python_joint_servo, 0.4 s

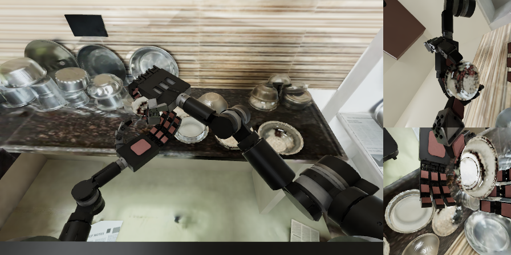R joints 154 -108 -125 -52 49 20 -29, 605 158 218, -16 90 -41, 98 9 -18, 78, tips -34 87 164, 11 178 200, -4 198 172, -13 212 140. L joints 76 95 85 70 -81 -43 98, 598 202 179, 90 21 39, -15 97 -17, 118, tips -32 -93 162, 55 -218 212, 51 -244 186, 47 -261 153. Torso joints 76. Base. Camera 110 1 685, 66 1 -75, 0 -100 -1
right.servo_j([2.683, -1.885, -2.183, -0.915, 0.852, 0.348, -0.507])
right.gripper.move(0.078)
right.move_thumb(-0.034, 0.087, 0.164)
right.move_index(0.011, 0.178, 0.200)
right.move_middle(-0.004, 0.198, 0.172)
right.move_ring(-0.013, 0.212, 0.140)
left.servo_j([1.322, 1.666, 1.486, 1.227, -1.413, -0.745, 1.706])
left.gripper.move(0.118)
left.move_thumb(-0.032, -0.093, 0.162)
left.move_index(0.055, -0.218, 0.212)
left.move_middle(0.051, -0.244, 0.186)
left.move_ring(0.047, -0.261, 0.153)
torso.move(0.076)
base.move(0.000, 0.000, 0.000)

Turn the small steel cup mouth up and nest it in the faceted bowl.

right.servo_j([2.683, -1.889, -2.168, -0.922, 0.838, 0.361, -0.505])
right.gripper.move(0.077)
right.move_index(0.011, 0.179, 0.201)
right.move_middle(-0.003, 0.198, 0.173)
right.move_ring(-0.014, 0.211, 0.140)
left.servo_j([1.327, 1.664, 1.484, 1.223, -1.424, -0.747, 1.718])
left.gripper.move(0.117)
left.move_index(0.056, -0.218, 0.212)
base.move(0.000, 0.000, 0.001)
